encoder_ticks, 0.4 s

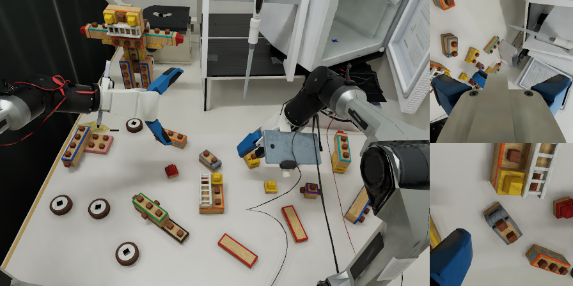R joints 2 97 -75 27 68 -59, 366 -153 92, 10 37 -93, -21 92 34, 41. L joints -4 97 -71 -67 56 118, 405 34 217, 39 -82 -43, 56 -16 81, 47. Camera -136 -16 705, 66 -5 -75, -3 -100 5
2072,3154,1190,2354,2821,1380,41,2006,3148,1245,1291,2683,3386,47

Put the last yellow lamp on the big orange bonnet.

2062,3140,1171,2326,2806,1624,43,2006,3148,1245,1291,2683,3386,48
